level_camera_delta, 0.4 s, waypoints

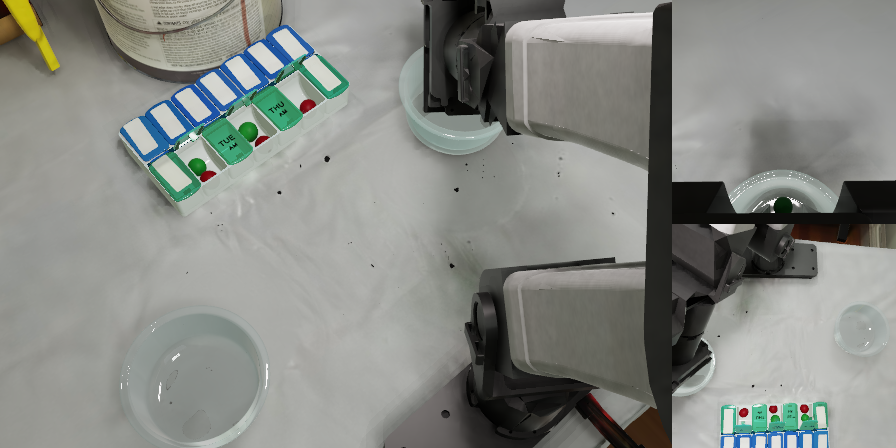R 107 538 402, -3 71 70, 100 0 4, 28. Camera 558, 0 89 45, 100 0 0

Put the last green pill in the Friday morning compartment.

R500501503501500500501
